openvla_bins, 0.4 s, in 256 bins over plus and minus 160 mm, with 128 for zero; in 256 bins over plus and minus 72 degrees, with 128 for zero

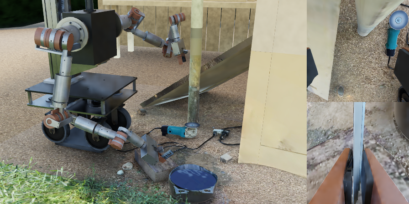R 48 300 1706, 68 56 47, 8 58 -81, 6. L 198 -277 2225, 27 93 24, -34 33 -88, 72. Camera 968, 0 -94 -34

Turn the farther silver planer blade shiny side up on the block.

121 123 147 178 169 162 0 128 128 128 128 128 128 254
